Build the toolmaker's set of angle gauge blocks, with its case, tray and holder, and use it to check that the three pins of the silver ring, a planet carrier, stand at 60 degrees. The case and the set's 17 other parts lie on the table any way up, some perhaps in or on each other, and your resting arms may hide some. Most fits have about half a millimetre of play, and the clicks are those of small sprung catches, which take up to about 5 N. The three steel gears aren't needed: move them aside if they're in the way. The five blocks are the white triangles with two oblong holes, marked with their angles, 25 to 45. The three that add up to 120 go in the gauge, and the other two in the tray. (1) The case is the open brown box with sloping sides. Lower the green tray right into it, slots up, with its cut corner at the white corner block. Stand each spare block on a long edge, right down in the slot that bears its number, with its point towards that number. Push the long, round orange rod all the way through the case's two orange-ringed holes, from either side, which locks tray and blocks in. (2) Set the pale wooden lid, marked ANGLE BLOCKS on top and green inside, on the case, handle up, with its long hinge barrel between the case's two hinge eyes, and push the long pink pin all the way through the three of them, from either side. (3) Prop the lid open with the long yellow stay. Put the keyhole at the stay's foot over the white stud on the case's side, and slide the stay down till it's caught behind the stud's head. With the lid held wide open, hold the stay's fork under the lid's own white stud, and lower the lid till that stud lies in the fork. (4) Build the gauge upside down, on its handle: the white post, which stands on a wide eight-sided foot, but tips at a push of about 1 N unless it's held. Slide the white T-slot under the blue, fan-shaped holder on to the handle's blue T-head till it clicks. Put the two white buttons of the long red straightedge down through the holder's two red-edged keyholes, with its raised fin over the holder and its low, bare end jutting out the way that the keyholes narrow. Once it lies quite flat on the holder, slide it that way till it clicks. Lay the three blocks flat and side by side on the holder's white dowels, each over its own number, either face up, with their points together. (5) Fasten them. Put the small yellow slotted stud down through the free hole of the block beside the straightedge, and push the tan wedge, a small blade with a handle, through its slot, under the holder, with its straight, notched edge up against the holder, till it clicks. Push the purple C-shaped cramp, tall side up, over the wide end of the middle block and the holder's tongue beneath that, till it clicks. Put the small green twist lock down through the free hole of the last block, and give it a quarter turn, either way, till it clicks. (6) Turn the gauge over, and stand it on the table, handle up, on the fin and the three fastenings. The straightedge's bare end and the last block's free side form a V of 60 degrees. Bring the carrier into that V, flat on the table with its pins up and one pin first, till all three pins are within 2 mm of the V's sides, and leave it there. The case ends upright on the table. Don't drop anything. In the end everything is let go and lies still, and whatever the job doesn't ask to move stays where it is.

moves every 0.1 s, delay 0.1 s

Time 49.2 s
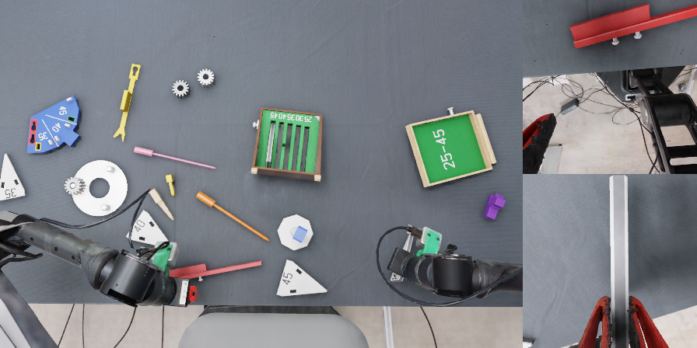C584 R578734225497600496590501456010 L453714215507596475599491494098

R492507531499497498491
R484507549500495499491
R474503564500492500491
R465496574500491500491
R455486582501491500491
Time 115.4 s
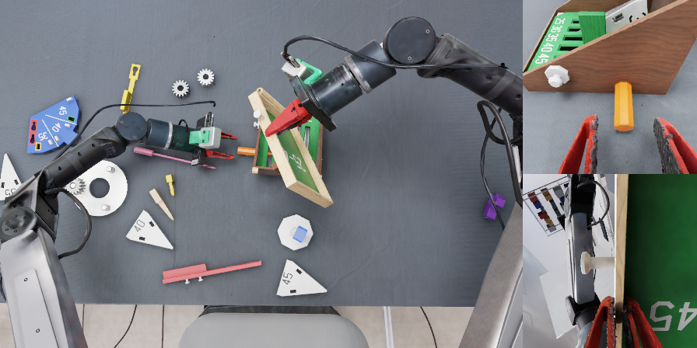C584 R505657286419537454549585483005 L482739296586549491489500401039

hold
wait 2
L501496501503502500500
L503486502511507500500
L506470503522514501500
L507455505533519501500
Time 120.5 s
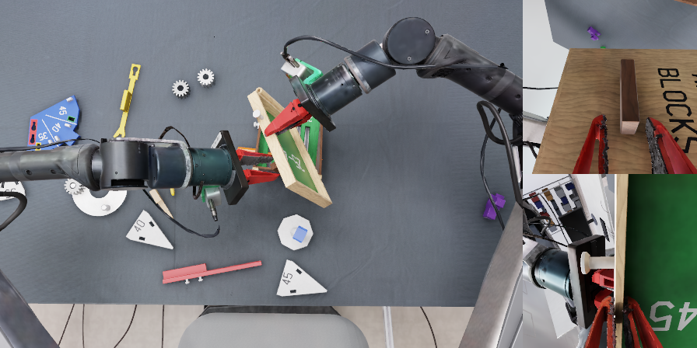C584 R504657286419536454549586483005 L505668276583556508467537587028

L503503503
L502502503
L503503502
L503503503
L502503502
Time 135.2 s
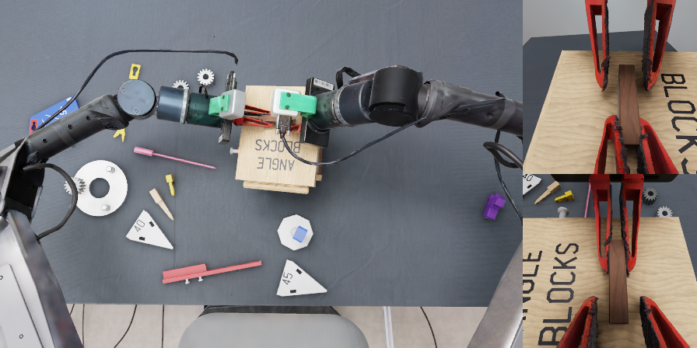C584 R513681298444582510512496599027 L504686299596526490489503401012

R497504500
R497504500
R497504500
R498503500
R498504501
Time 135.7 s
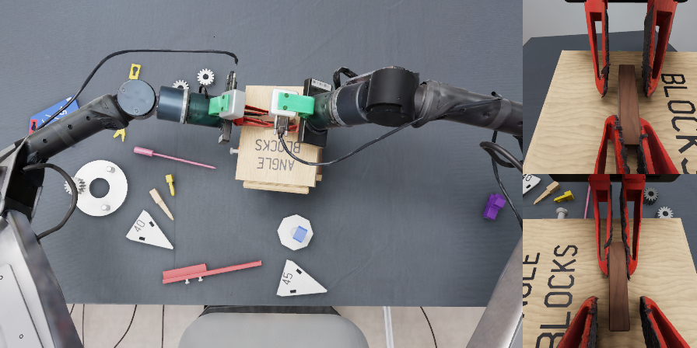C584 R512682298444582510512496599027 L504686299596526490489503401012

R497504501
R497504500
R497504500
R498503501500500501473
R498502500500500501473
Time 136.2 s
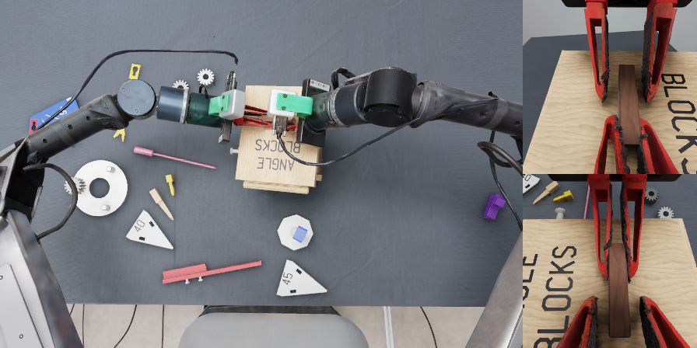C584 R512683298444582510512496599015 L504686299596526490489503401012

R499502500499501500486
R500502501499501500489
R500502500499500500489
R500502500500500500489
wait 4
L500499500499500500516
L500499500499500500516
L500500500501500500513
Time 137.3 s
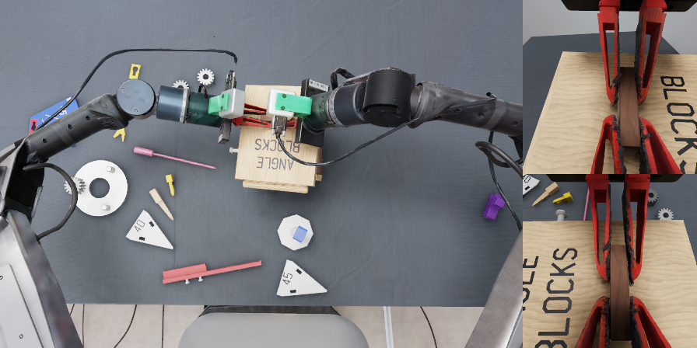C584 R512684298444582510512497599012 L504685300596525490489503401025

R499497500 L500502499
R499496501 L499503499
R500496501 L499502500
R500497501
L494499501
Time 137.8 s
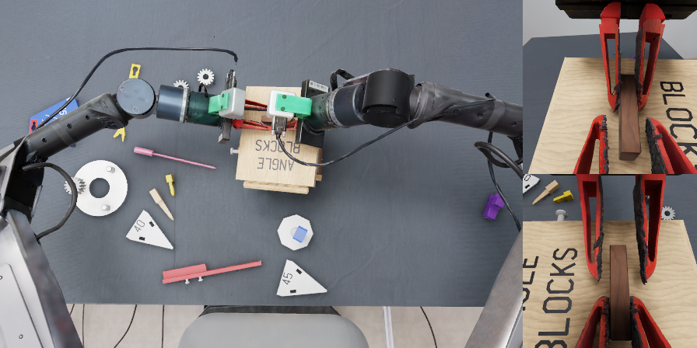C584 R512684298444582510512496599012 L504685300596525490489503401027

L489497502
L487497503
L486497503
L485495503
L483495503
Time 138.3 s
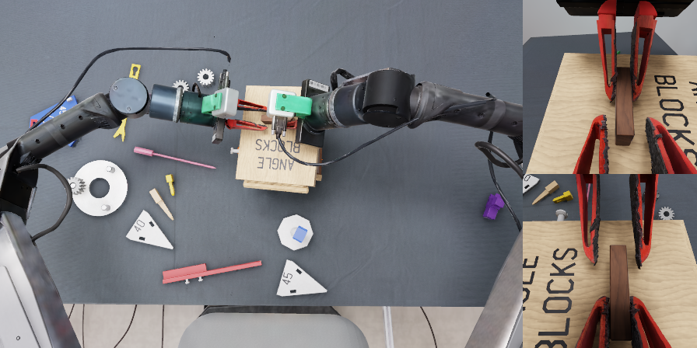C584 R512684298444582510512496599012 L500684300596525489488502401027

L482495504
L483496504
L485496504
L486496503
L487496504
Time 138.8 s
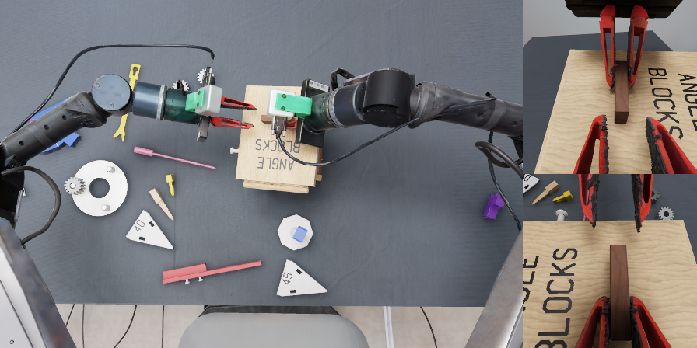C584 R512684298444582510512496599012 L494683300596525489488502401027

L488497504
L489497503
L490498502
L491498503
L492498503
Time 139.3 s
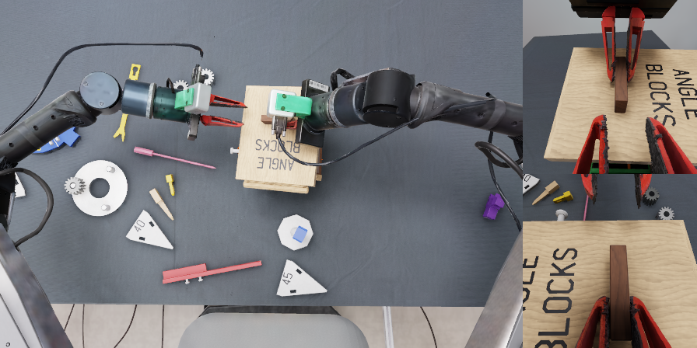C584 R511684298444582510512496599012 L490682301596525489488502401027

L493498502
L492498502
L493498502
L493497503
L494498502
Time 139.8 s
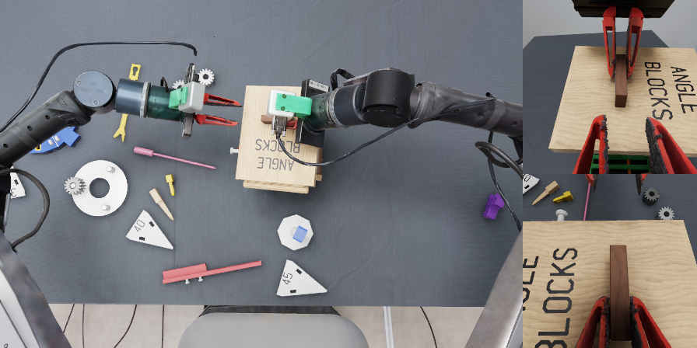C584 R511684298444582510512496599012 L488681301596525489488502401027

L494498502
L494498502
L494498502
L495499502
L495499502
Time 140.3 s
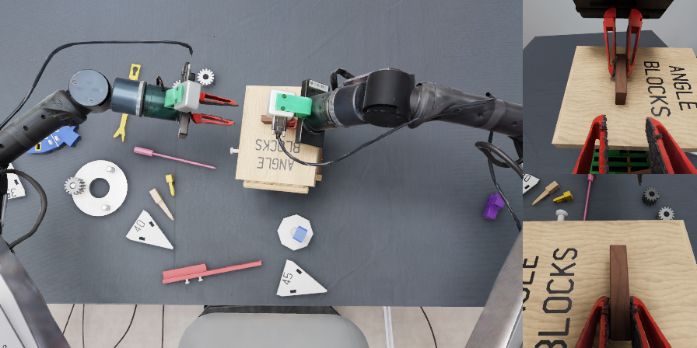C584 R511684298444582510512496599012 L486681301596525490489503401027

L495498502
L494498502
L494498502
L495499502
L495499502
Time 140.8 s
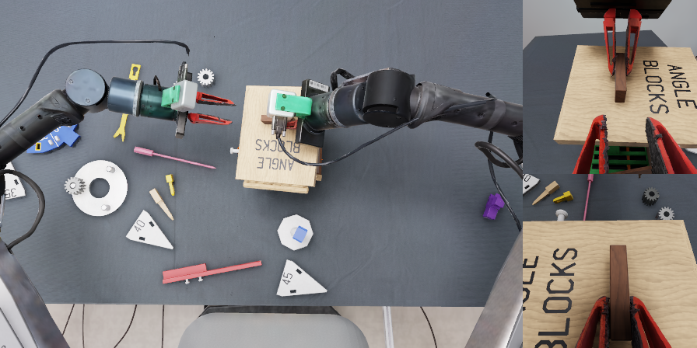C584 R511684298444582510512496599012 L485680301596525490489503401027

L495498502
L495498502
L496499502
L497499502
L497499501
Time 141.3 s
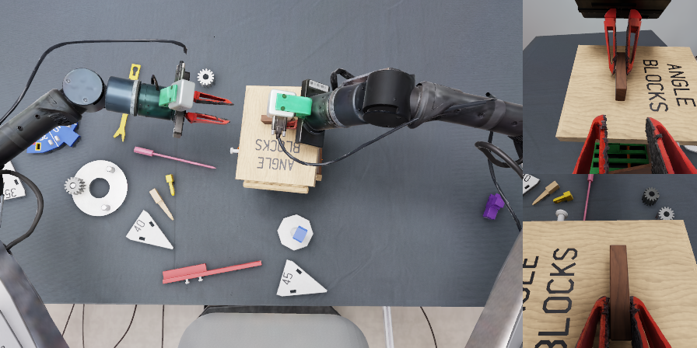C584 R511684298444582510512496599012 L484680301596525490489503401027

L498499501
L498499501
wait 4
R500503501498500500490
R502511505495500500490
R505524511490500500490
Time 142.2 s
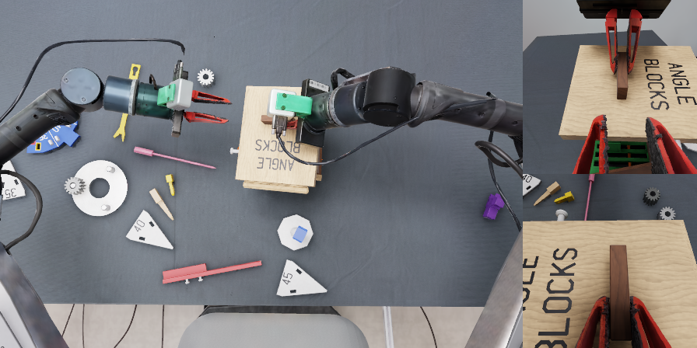C584 R512684299443582508512498599012 L484680302596525490489503401027

R507536512486500501490
R507545512482501503490
R508550510480501506490
R507553510480502508490
R507553508481503510490
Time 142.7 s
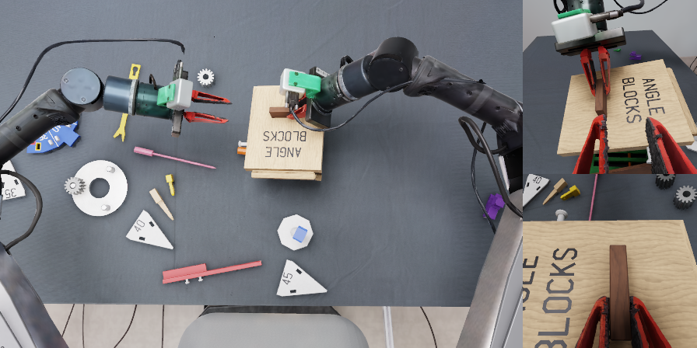C584 R516701308436575488510525596012 L484680302596525490489503401027

R506551505484504511490
R506547503486505511490
R506540501489504510490
R504531500492504508490
R501520497495503505490
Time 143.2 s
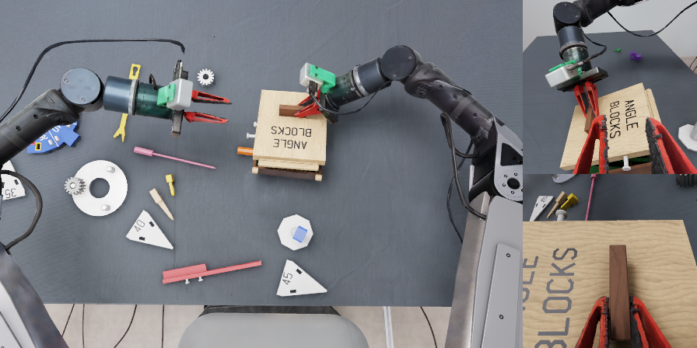C584 R521720312421559481511544589012 L484680302596525490489503401027

R498511496497500502490
R498504496
R498501497
R498501496
R498501496
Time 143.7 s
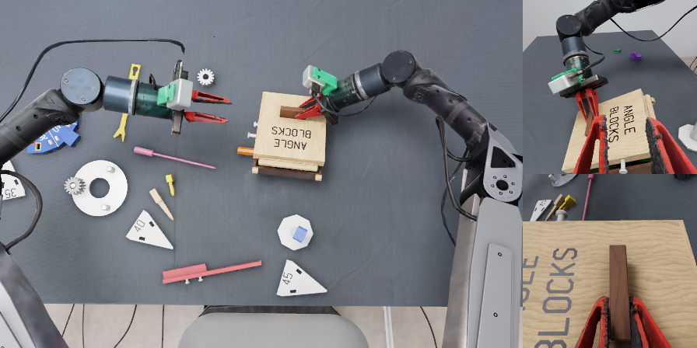C584 R521722312420557480511546588012 L484680302596525490489503401027

R498501496
R499500497
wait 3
R500503499
R500505498
R500505497
R500505497
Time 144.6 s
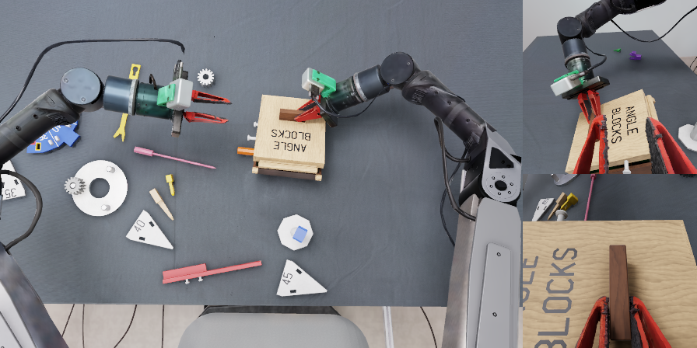C584 R521724310420557479510547588012 L484680302596525490489503401027

R501505498
R500505498
R500504499
R500503498
R500503498
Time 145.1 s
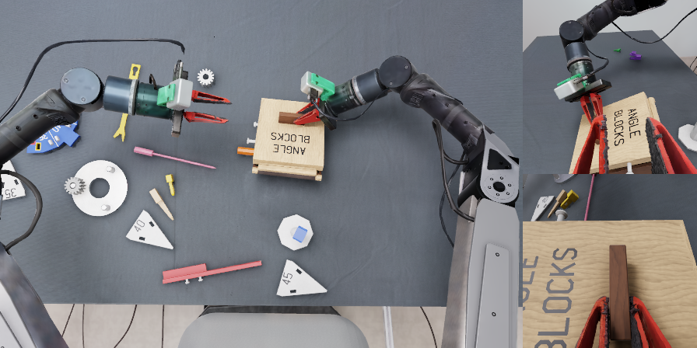C584 R520725309420557479510547588012 L484680302596525490489503401027

R501504499
R501504500
R501504499
R501503500
R501504500
R501504499
R501505499
R500505499
R500506499
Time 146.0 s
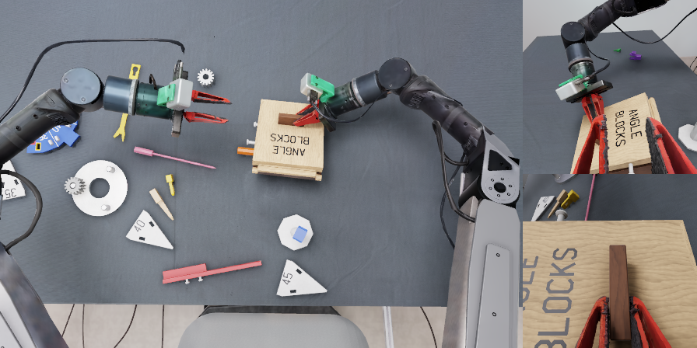C584 R520726309420556479510547588012 L484680302596525490489503401027

R501506498
R502507498
R501508498502500499490
R501508498
R500504498
R500502499
hold
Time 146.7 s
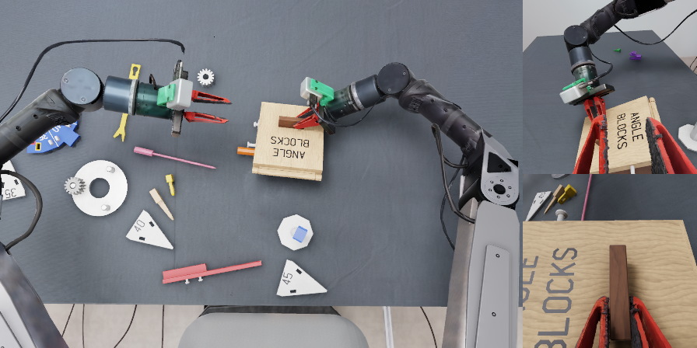C584 R520728308420557480510546588012 L484680302596525490489503401027

hold
L493509502502500502500
L474531509505500508500
L446560514508499516500
L418585513508499523500
L396599503504501528500
L385599490500501530500
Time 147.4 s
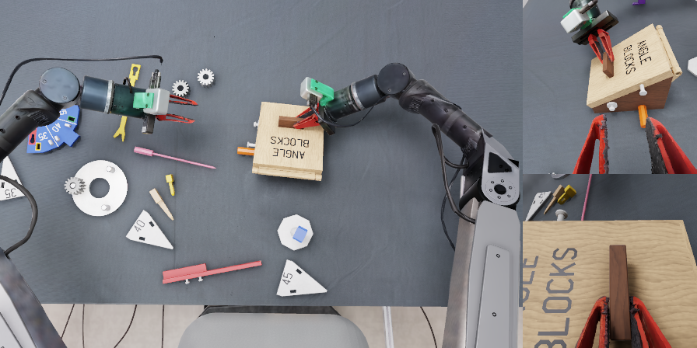C584 R520728308420557480510546588012 L454709307583555493483513402027

L389587478496502528500
L406566472493502523500
L440540478494501514500
L477517489497500505500
L497505496
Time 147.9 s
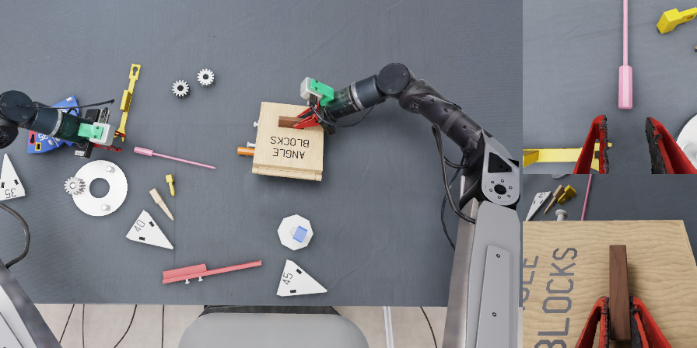C584 R520728308420557480510546588012 L415737298561578486478500402027

L502501499
L502501499
L503501500
L503501500
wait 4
L505504499500500500505
L509508499500501500505
L512510499
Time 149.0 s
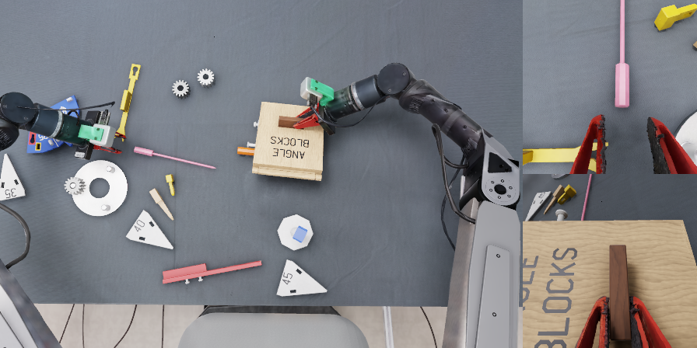C584 R520728308420557480510546588012 L416738298561578486477500403032

L513512498
L513512498
L511510498
L509510498
L509510498
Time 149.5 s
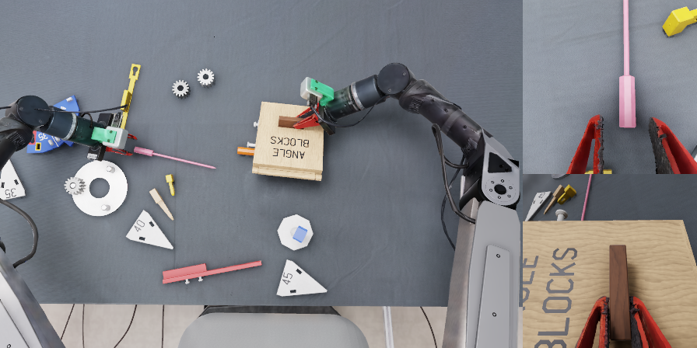C584 R520728308420557480510546588012 L421742297561578486477501403032

L509511498
L509511497
L507509498
L505506498
L504505499
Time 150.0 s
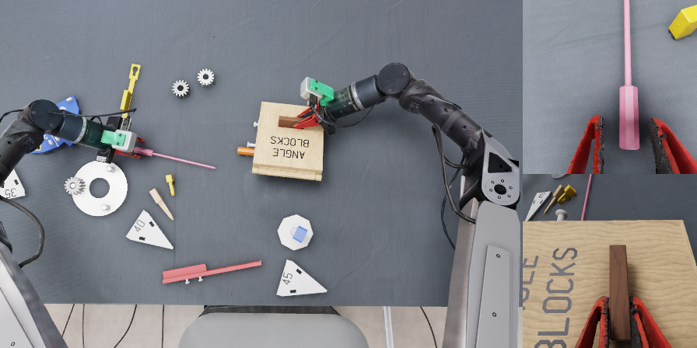C584 R520728308420557480510546588012 L424746296561578486476500403032

L504505499
L503503499500500500468
L502502500500500500468
L501501500500500500483
L501501500500500500488
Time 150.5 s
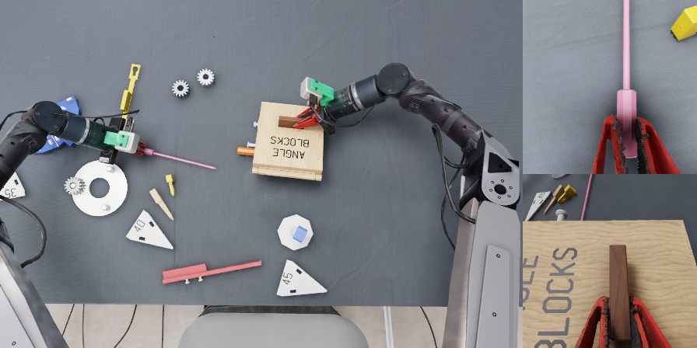C584 R520728308420557480510546588012 L425747296561578486476501403013

L501501501500500500488
L500501500500500500488
L500498500
L499494500
L498489501
L498485501
L496482501
L495481501
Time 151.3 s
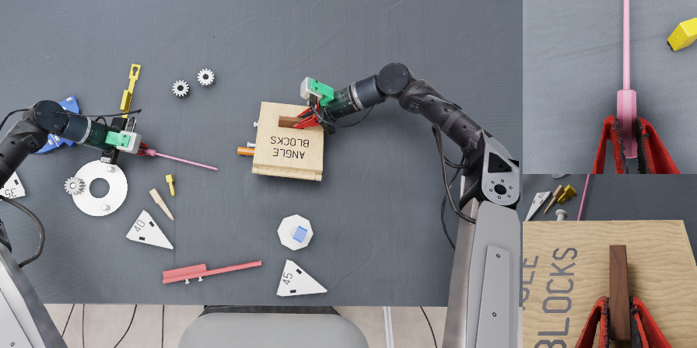C584 R520728308420557480510546588012 L427744296561578485476500403013

L495481501
L495482501
L495488501
L495494501
L496497500
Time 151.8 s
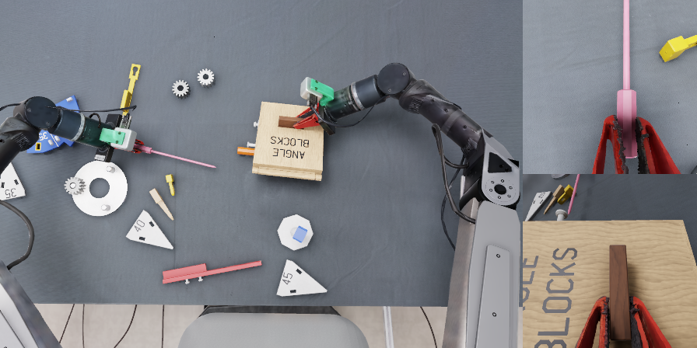C584 R520728308420557480510546588012 L426739296561578485476500403013

L497497500
L497497500
L497497500
L497498500
L498499500
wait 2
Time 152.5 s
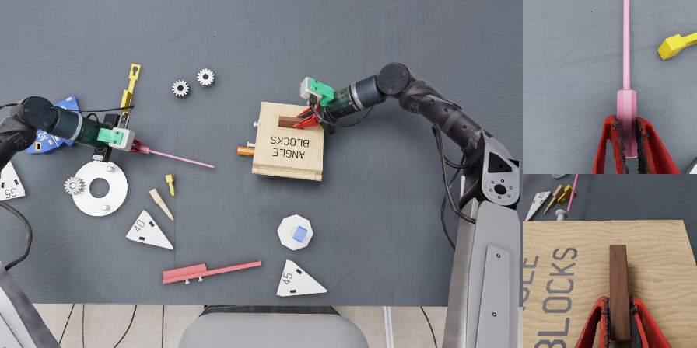C584 R520728308420557480510546588012 L425738296561578485476500403013

hold
L500500501501499500490
L503501502505499499490
L506502503509499498490
L508502501513498497490
L510499500516497496490
L511495496518497495490
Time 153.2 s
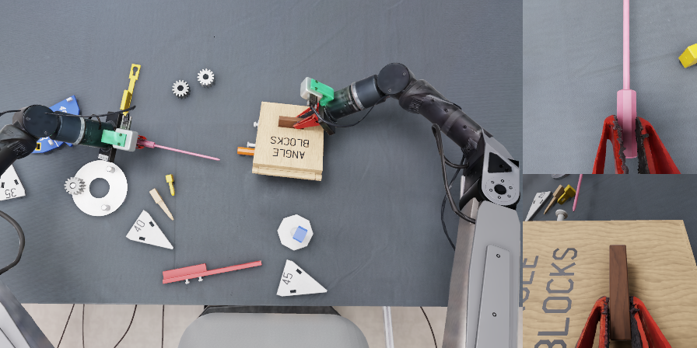C584 R520728308420557480510546588012 L430736299564576502480519404013

L512489495519497494490
L513484492519496493490
L513479490518495493490
L512477488516496493490
L510477488514496493490
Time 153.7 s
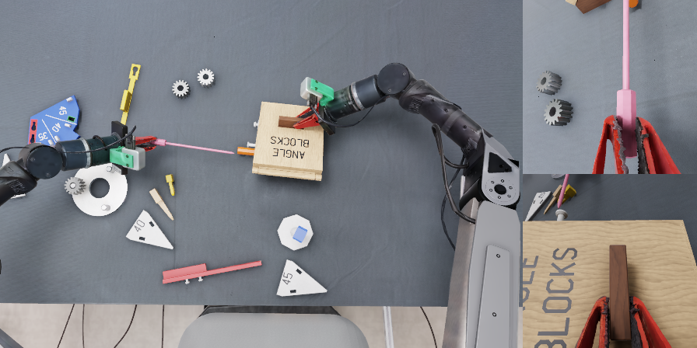C584 R520728308420557480510546588012 L439727297572562530490552415013

L507481490510497495490
L504489492506498497490
L501495497503499498490
hold
hold
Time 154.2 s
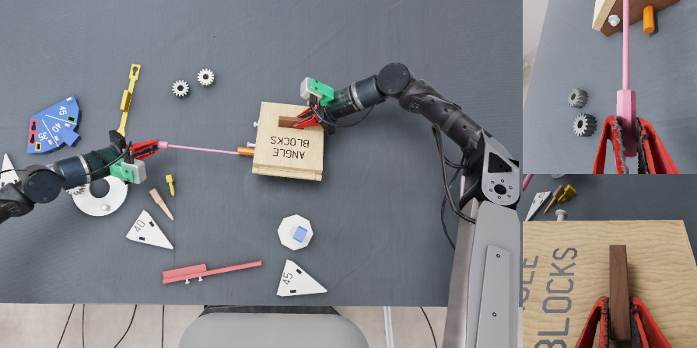C584 R520728308420557480510546588012 L441721294575555538495561421013

hold
hold
L500502501501499501490
L498506504505498502490
L497510507510497503490
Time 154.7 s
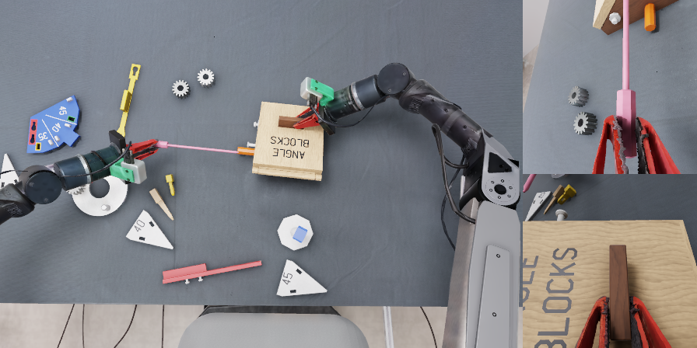C584 R520728308420557480510546588012 L440721295574555540496563422013

L496515509514496503490
L497516508517497503490
L498516505520497504490
L501513501522498503490
L505508494523500502490
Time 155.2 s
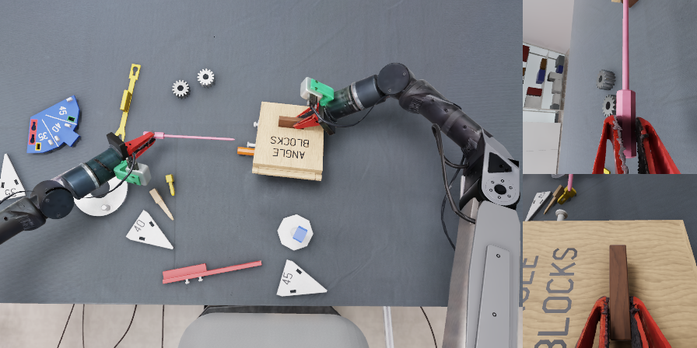C584 R520728308420557480510546588012 L437726300566540563495587450013

L509504488523501500490
L511500482522502498490
L513497477521504497490
L513495474519504497490
L512495474515504496490
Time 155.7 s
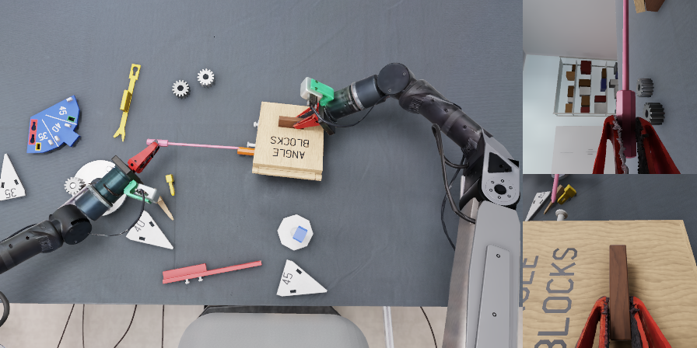C584 R520728308420557480510546588012 L441722293570510571497599490013

L511496478511504496490
L508499486506502498490
L505501494
L503500498
L503499500
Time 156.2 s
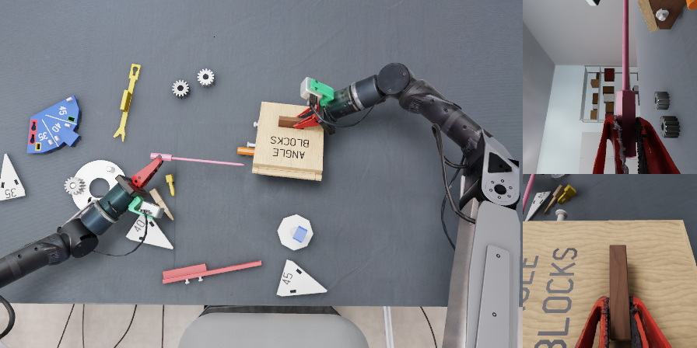C584 R520728308420557480510546588012 L443722287572501570499600500013

L503499500
L503499500
L503499500
L502499500
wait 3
L502500499
L503500498
